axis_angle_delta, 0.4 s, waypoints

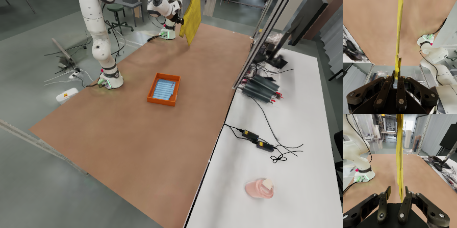R 307 123 358, 20 79 -58, 98 -15 13, 50. L 334 312 608, -2 62 -79, -100 -2 0, 11. Camera 873 -1142 877, -24 53 -81, 88 48 5

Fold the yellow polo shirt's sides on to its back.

right position: 1.7 2.2 -1.6; rotation: 0.52 -0.46 -0.72 2.0; gripper: 5.0
left position: 0.0 0.0 0.0; rotation: -0.81 0.20 0.54 0.1; gripper: 0.0
